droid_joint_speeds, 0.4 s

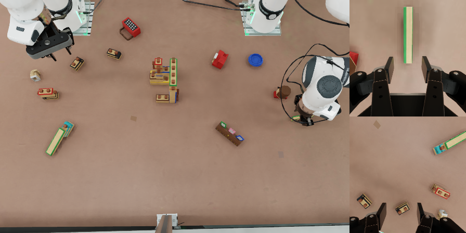R joints 29 -21 -6 -131 -5 109 -4, 407 -368 330, -1 -3 -100, 48 -87 3, 52. L joints -2 23 6 -122 19 141 -112, 554 596 66, -5 25 -97, 99 16 -1, 46. Camera 885 16 1050, -32 2 -95, 1 100 2

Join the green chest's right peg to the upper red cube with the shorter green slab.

[-0.04, -0.02, -0.03, 0.00, 0.02, -0.01, 0.08, 0.42, -0.03, 0.00, 0.03, 0.00, -0.02, 0.01, 0.01, 0.48]
